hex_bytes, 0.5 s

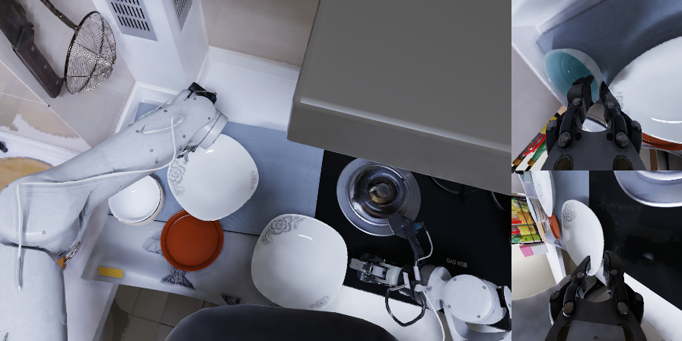R 222 886 83, -65 69 32, 71 70 -6, 23. L -196 901 380, -34 92 21, 80 40 -45, 11. Camera 957, 0 95 32, 100 0 0

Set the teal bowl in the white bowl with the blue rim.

800800800800800800CDE7F079E7097FF7FC809FFF
